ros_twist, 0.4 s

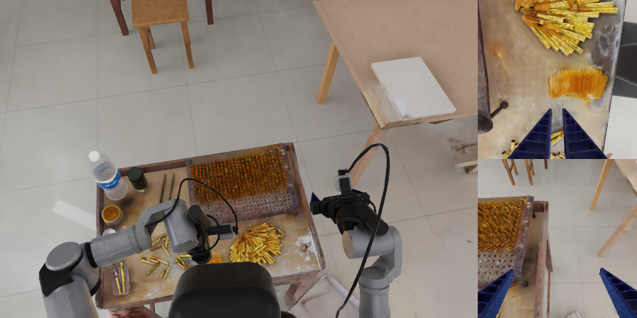R 455 -339 194, 79 11 -60, 13 -99 -1, 103. L 329 49 83, 2 -21 -98, -99 -16 1, 15. Camera 6 -50 1248, 48 -2 -88, -6 -100 -2

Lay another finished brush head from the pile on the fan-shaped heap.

right_twist: {linear: {x: 0.000, y: 0.000, z: 0.000}, angular: {x: 0.00, y: 0.00, z: 0.00}}
right_gripper: {position: 0.103}
left_twist: {linear: {x: 0.000, y: 0.147, z: -0.003}, angular: {x: 0.07, y: -0.03, z: -0.43}}
left_gripper: {position: 0.015}
